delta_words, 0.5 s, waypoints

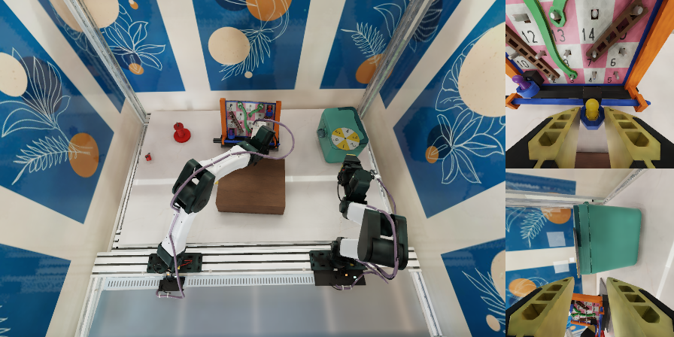R 372 830 510, 13 23 96, -3 97 -23, 41. L 12 859 629, 3 64 76, 100 3 -6, 29. Camera 973, -1 87 50, 100 1 0

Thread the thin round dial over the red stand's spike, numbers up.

R up 32 away 4 tipaway 7 tipright 1 close 1 L right 5 up 4 away 6 tipaway 1 cw 1 tipright 1 close 29
